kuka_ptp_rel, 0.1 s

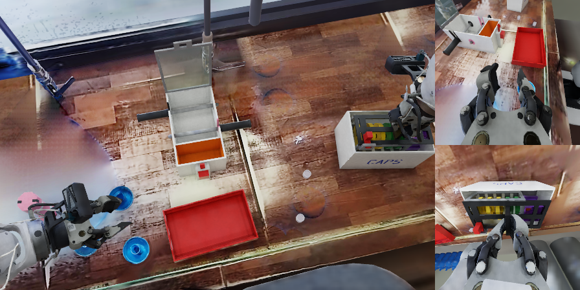R joints 53 -35 -61 -85 34 24 65, 454 -428 142, 10 -2 -99, -19 -98 0, 9. L joints -36 -50 88 -95 24 -23 59, 397 199 107, 21 -90 -38, -97 -22 0, 37. Camera 188 38 898, 37 -8 -92, -21 -98 0

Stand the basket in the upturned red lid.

R: PTP_REL {A1 1.72, A2 -0.34, A3 -0.13, A4 0.23, A5 -0.08, A6 -0.05, A7 1.74}
R: GRIP(0.0)
L: GRIP(37.6)
